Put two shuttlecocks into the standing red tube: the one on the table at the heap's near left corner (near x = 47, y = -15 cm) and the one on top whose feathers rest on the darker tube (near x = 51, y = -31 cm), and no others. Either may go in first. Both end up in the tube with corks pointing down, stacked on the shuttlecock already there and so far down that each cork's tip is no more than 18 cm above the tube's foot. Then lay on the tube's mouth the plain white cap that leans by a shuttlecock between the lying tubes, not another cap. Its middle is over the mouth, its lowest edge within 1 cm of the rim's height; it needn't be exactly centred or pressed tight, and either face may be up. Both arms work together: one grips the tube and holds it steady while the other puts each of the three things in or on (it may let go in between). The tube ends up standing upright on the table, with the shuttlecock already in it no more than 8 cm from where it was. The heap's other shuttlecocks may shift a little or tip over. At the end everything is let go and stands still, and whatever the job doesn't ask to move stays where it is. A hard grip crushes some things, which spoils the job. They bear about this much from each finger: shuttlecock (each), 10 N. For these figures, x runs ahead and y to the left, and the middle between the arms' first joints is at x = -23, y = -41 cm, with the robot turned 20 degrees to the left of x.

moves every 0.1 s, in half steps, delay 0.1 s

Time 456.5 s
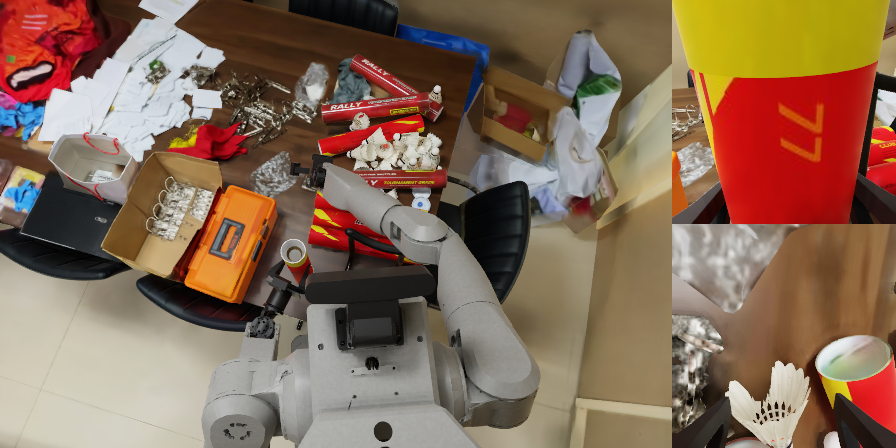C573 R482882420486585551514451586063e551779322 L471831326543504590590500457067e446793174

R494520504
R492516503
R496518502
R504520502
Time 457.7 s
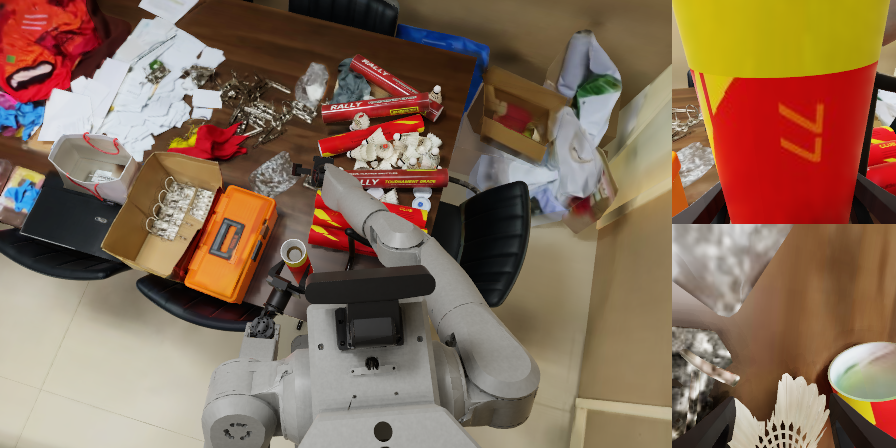C573 R482887422485584551514450586055e539780318 L471831326543504590590500457067e446793174

R508508497500502498495e498506494
R506506496500500500495
R498506494498500500495
R500502498498500500495
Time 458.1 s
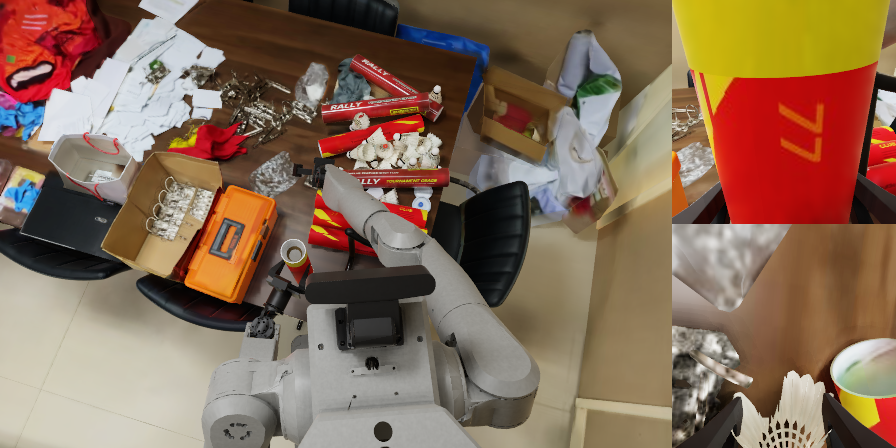C573 R483887422484584552514450585049e539780318 L471831326543504590590500457067e446793174

R504502498498502498495e500502498
R500502498500500500495
R502502498500500500509
hold
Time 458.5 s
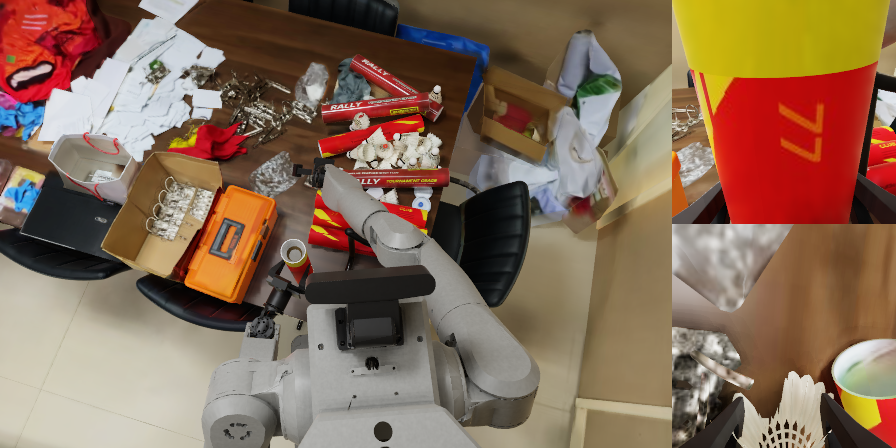C573 R483887422485584551515450586047e539780318 L471831326543504590590500457067e446793174

R502496500500498500500
R500490500500496500500
R502474504500492502500
R503456510502492502500
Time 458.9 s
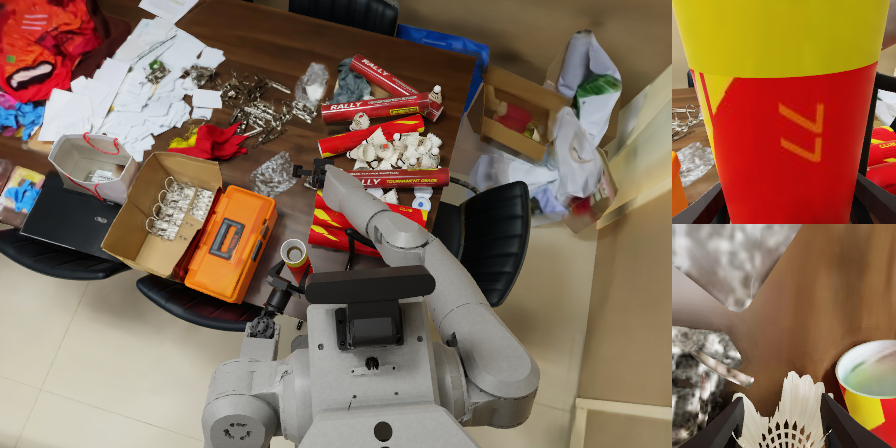C573 R482887420484585549513452587047e545780320 L471831326543504590590500457067e446793174

R507430517
R508410525
R500416522
R498432520
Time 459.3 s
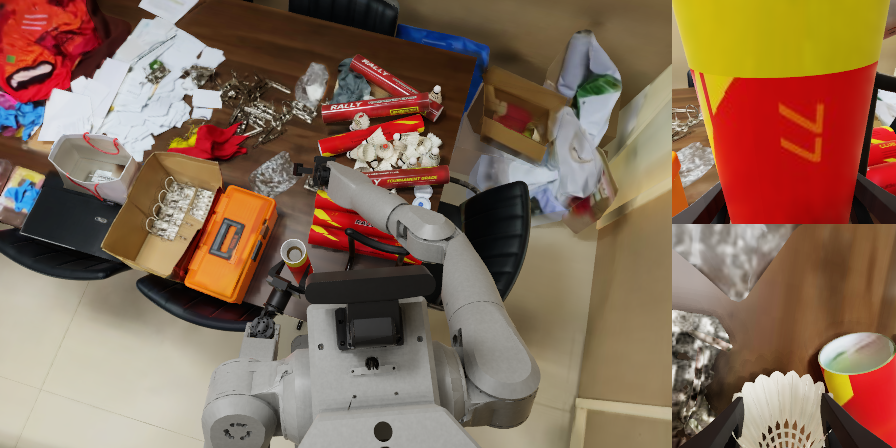C573 R484875421483585550511452587047e558779324 L471831326543504590590500457067e446793174

R497460514e518496505
R493480508e504502498
R494494502
R492498497
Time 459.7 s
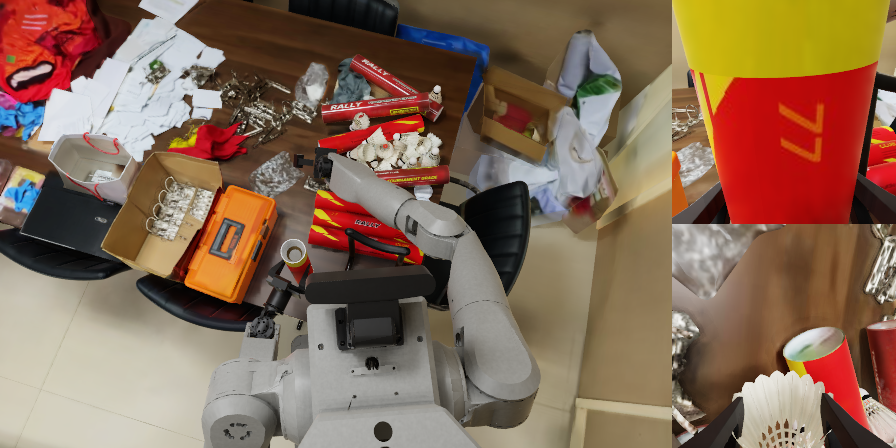C573 R484871423483585551511451586047e563777326 L471831326543504590590500457067e446793174

R492494501
R492490503
R494490504
R496494504
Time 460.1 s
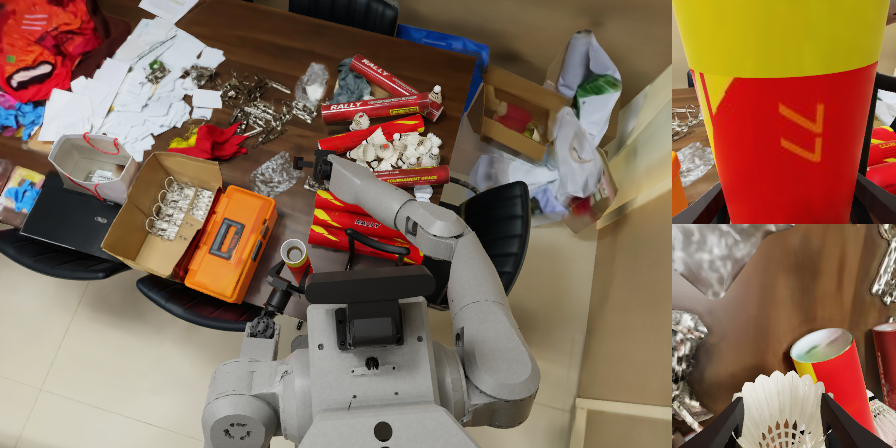C573 R483871422482585550511451587047e563778326 L471831326543504590590500457067e446793174

R500496504
R500496504
R502496504
hold
hold
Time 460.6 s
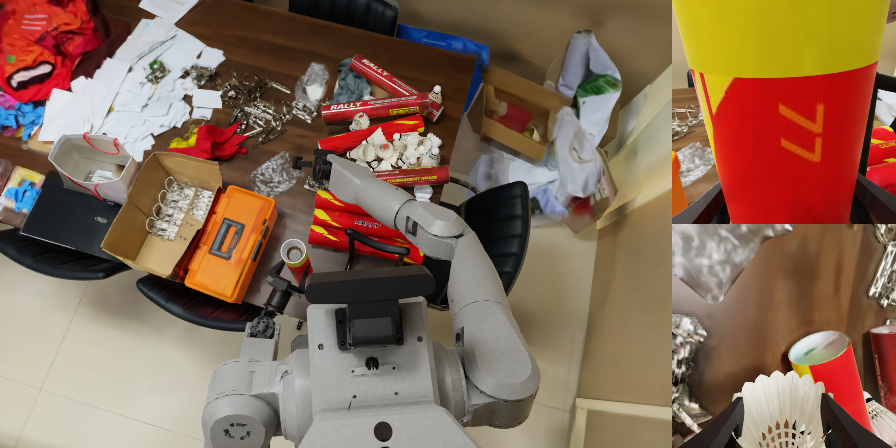C573 R483870422482584551511451586047e563777326 L471831326543504590590500457067e446793174

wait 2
R498484496498498506500
R496466494495498514500
R499428484492496527500
R508396481491494537500
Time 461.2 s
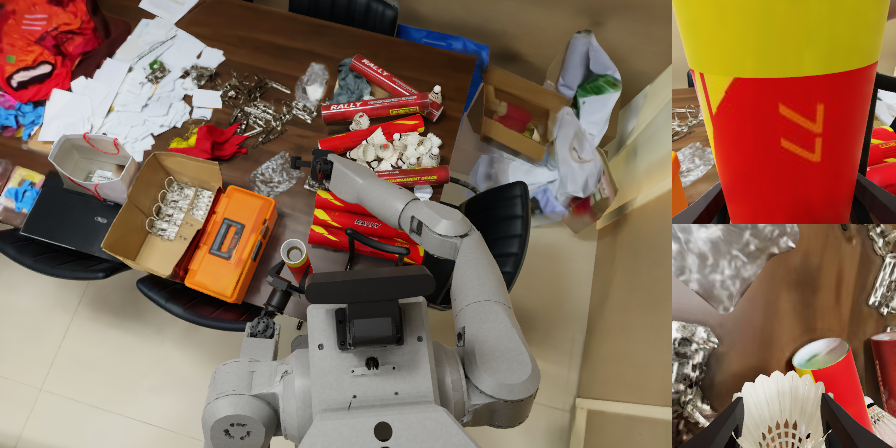C573 R481864419474584547514455588047e570777326 L471831326543504590590500457067e446793174

R509382465489492543500
R514420471492496527500e589500487
R507418456492494529500e584506476
R494416425489492535500
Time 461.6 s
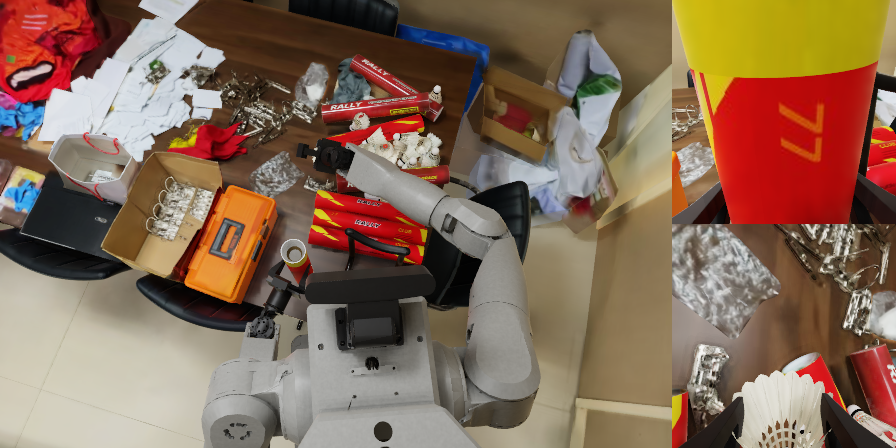C573 R482843417454577543522462590047e588776324 L471831326543504590590500457067e446793174

R484406398487490541500
R498412402487492537500
R500414400487492535500
R494414397489492533500
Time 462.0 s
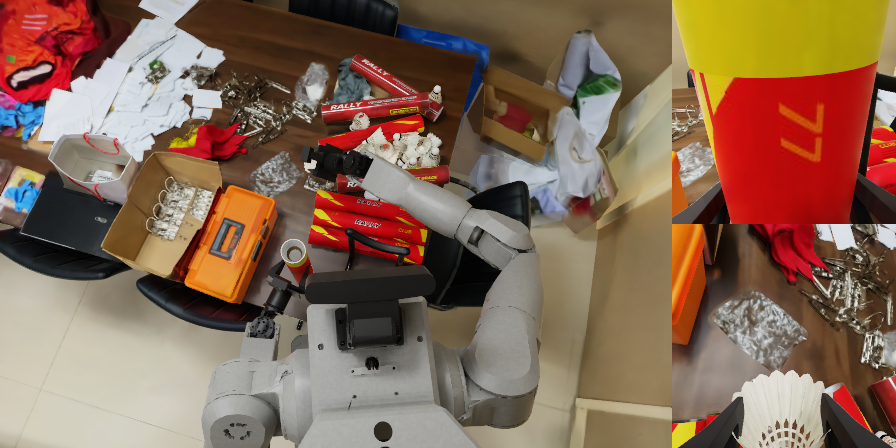C573 R478823398431565533524477594047e603778317 L471831326543504590590500457067e446793174

R488416391489492533500e553530440
R489420387490492531500e543534435
R487426381488490531500
R485430378488490529500
